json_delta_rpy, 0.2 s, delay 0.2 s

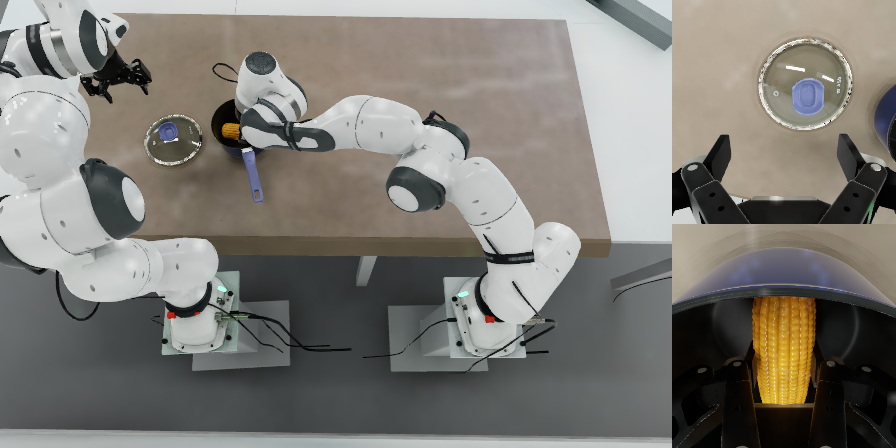R 461 298 29, 5 28 -96, -99 13 -1, 43. L 445 556 222, 0 0 -100, 30 -95 0, 87. Camera -227 22 1171, 33 0 -94, 2 -100 1

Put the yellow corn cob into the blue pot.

{"right": {"rotation": {"roll": 0.2, "pitch": 0.1, "yaw": 0.1}, "grip": 0.04}, "left": {"grip": 1.00}}
